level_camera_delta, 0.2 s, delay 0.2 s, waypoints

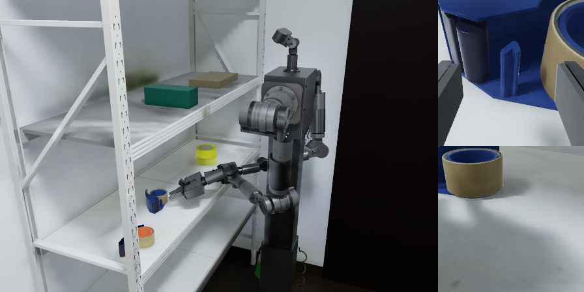R -56 809 1761, -98 14 -14, -14 0 99, 80. L -219 831 1606, -91 41 -5, -7 -2 100, 35. Camera 900, 0 34 94, 100 0 0

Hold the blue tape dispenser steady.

R496501499500500501500 L487514499499501501492
